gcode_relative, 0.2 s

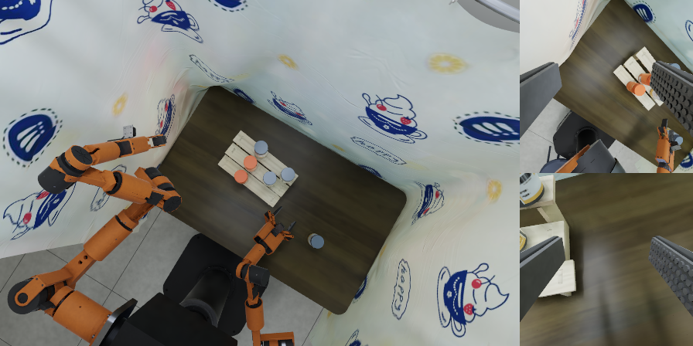R 486 -99 146, 72 -16 -68, -28 -96 -7, 71. L 460 371 533, 31 2 -95, 63 -76 18, 73. Camera 457 7 1520, 9 5 -100, 51 -86 0

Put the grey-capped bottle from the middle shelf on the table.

T1 G91 G1 X19.0 Y76.1 Z21.7 A-1.5 B-0.5 C4.9 S72.1
